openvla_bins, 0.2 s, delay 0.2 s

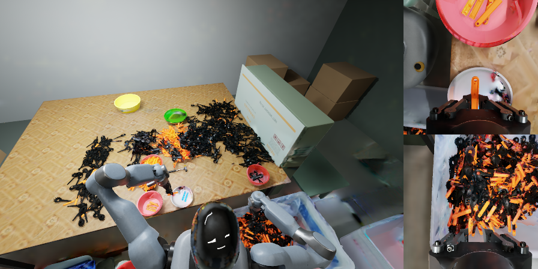R 371 599 1257, 7 68 73, 28 69 -67, 24. L -212 424 1218, 20 67 71, -32 -64 69, 13. Camera 1310, 3 -70 -71

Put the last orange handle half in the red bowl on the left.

128 128 128 128 128 128 60 107 132 123 126 135 134 0
